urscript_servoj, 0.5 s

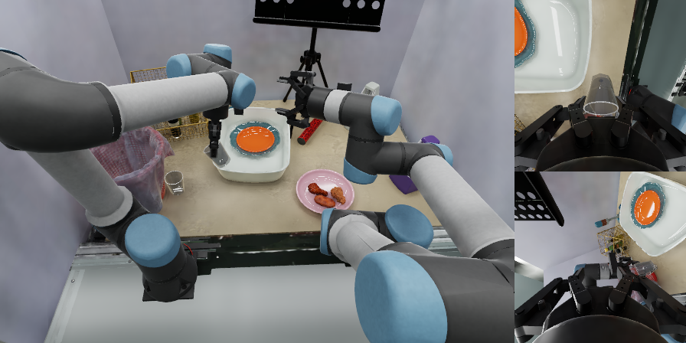R joints -187 -132 151 -174 -40 91, 309 -20 386, 68 69 -26, -41 6 -91, 68. L joints -220 -97 117 -89 -97 50, 316 179 190, -35 13 -93, -94 -6 35, 57. Camera -386 72 867, 67 -3 -75, -5 -100 -1
servoj([-3.2705, -2.3116, 2.6346, -3.0445, -0.6897, 1.5830]) # right
rq_move(51) # right
servoj([-3.8380, -1.6895, 2.0419, -1.5619, -1.6959, 0.8642]) # left
rq_move(85) # left

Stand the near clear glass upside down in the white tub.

rq_move(50) # right
servoj([-3.7107, -1.6152, 1.8711, -1.4647, -1.9678, 1.2307]) # left
rq_move(203) # left
